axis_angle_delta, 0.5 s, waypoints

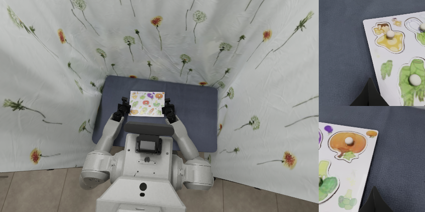R 510 -77 20, 75 20 -63, 26 -97 0, 0. L 490 247 20, 76 -15 -63, -19 -98 0, 0. Camera 37 -35 1371, 32 1 -95, 8 -100 2

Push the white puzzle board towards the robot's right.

right position: 0.0 0.2 -0.3; rotation: 1.00 0.04 -0.02 0.1
left position: 0.2 -1.3 -0.2; rotation: 0.94 0.35 -0.01 0.1
